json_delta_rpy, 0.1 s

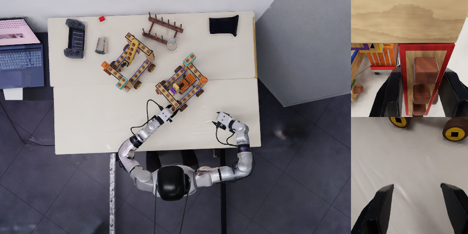R 280 -250 111, 39 59 -71, 84 -55 -1, 51. L 358 -38 124, 57 -77 -28, -80 -60 1, 31. Camera 240 -24 1505, 5 -1 -100, -9 -100 0

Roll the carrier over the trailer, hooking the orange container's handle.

{"right": {"grip": 0.63}, "left": {"position": {"x": 2.3, "y": -3.1, "z": 0.0}, "grip": 0.00}}
